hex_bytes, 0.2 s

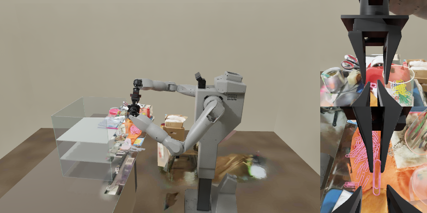R -232 643 1815, -6 80 -60, -99 -13 -8, 31. L -231 635 1776, -5 -5 100, 99 14 6, 9. Base. Head 0 34. Camera 851, 0 34 94, 100 0 0

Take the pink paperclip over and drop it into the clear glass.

80B7D57098197FE7F9A41800800800800800800F0D801800803800800
